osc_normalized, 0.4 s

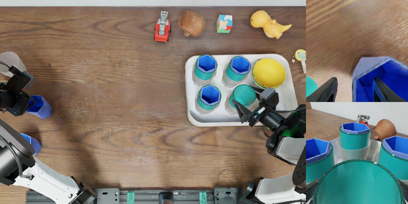R 320 -252 121, 76 63 -17, 64 -77 0, 72. L 324 463 82, 32 -26 -91, -54 -84 5, 38. Camera 35 51 906, 32 -1 -95, -1 -100 1

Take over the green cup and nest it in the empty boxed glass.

[-0.001, -0.005, 0.000, 0.000, -0.005, 0.000, -0.89, -0.003, 0.008, 0.004, 0.000, -0.006, 0.002, 1.00]
